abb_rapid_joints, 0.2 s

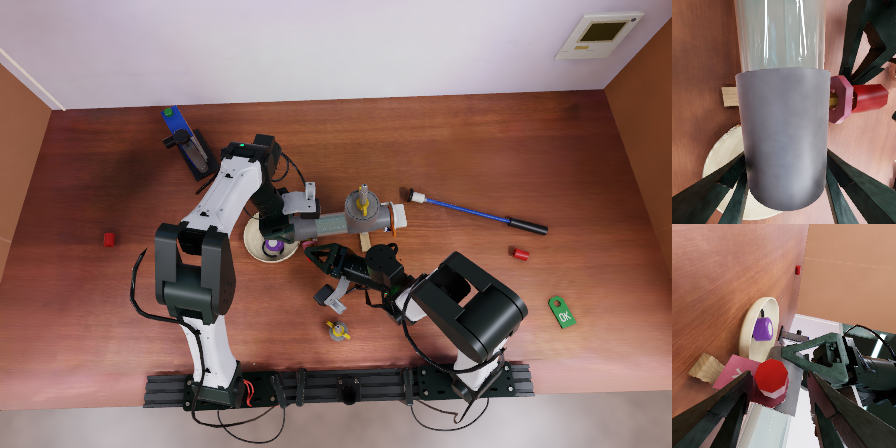R joints 39 110 25 70 -25 -106, 275 65 86, 42 88 -23, -4 28 96, 48. L joints -13 121 94 -74 18 73, 338 122 76, -24 -27 -93, -96 -9 27, 58. Camera 37 15 903, 35 0 -94, -4 -100 -1
T_ROB_R: MoveAbsJ [38.7,110.2,25.0,70.2,-24.6,-105.6], vmax, fine, tool0;
T_ROB_R: g_MoveTo 47.7;
T_ROB_L: MoveAbsJ [-12.8,121.4,94.1,-74.0,18.1,72.6], vmax, fine, tool0;
T_ROB_L: g_MoveTo 57.9;

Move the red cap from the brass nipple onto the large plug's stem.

T_ROB_R: MoveAbsJ [38.9,110.8,25.1,69.9,-24.6,-105.4], vmax, fine, tool0;
T_ROB_R: g_MoveTo 47.9;
T_ROB_L: g_MoveTo 46.9;
